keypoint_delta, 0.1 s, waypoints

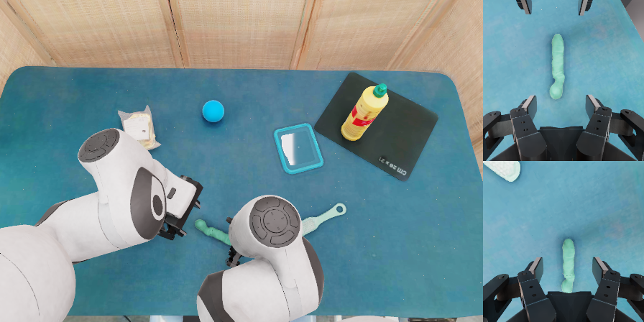R 14 757 100, -12 99 6, -42 0 -91, 61. L -108 760 148, 29 94 -15, -42 -2 -91, 61. Camera 857, 2 93 36, 100 -2 0

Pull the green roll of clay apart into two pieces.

R491517503502501503497500495 L505515503500500497507498504
